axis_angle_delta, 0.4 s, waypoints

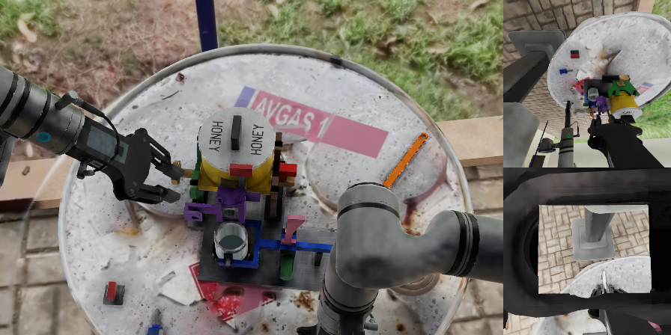R 213 -62 16, -12 2 -99, 9 100 1, 23. L 374 145 190, -3 -70 -71, 100 -4 0, 27. Camera 12 29 846, 51 2 -86, 4 -100 0

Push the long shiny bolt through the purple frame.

right position: 0.0 0.0 0.0; rotation: 0.02 -0.92 -0.39 0.1; gripper: 0.0
left rotation: -0.03 -0.73 -0.69 0.1; gripper: 2.7
